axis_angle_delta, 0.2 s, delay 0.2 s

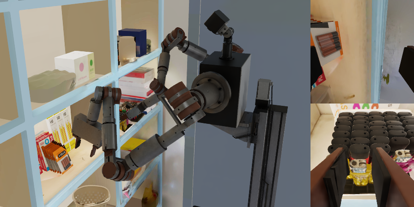R 493 -13 97, 81 1 -58, 1 -100 0, 22. L 459 439 120, 31 -2 -95, -95 3 -31, 72. Camera -332 1594 830, 35 -87 -34, -93 -37 0

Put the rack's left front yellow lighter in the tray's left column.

right position: 0.4 0.0 0.1; rotation: 0.62 0.78 -0.12 0.2; gripper: 3.5
left position: 0.0 0.0 0.0
